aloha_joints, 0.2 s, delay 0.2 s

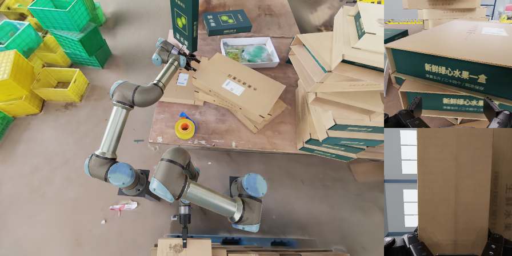R joints 165 -22 124 -108 -20 -264, -314 -6 123, -100 -8 -4, 4 0 -100, 74. L joints 75 -24 32 -102 -156 -93, 822 -6 460, -22 -89 -40, -97 24 1, 87. Camera -170 -31 1363, 47 3 -88, 7 -100 0
[1.305, -0.414, 0.565, -1.784, -2.726, -1.624, 1.00, 2.886, -0.391, 2.156, -1.881, -0.344, -4.600, 0.85]

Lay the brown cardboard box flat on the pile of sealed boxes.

[1.305, -0.414, 0.565, -1.784, -2.726, -1.624, 1.00, 2.881, -0.367, 2.142, -1.848, -0.339, -4.632, 0.39]
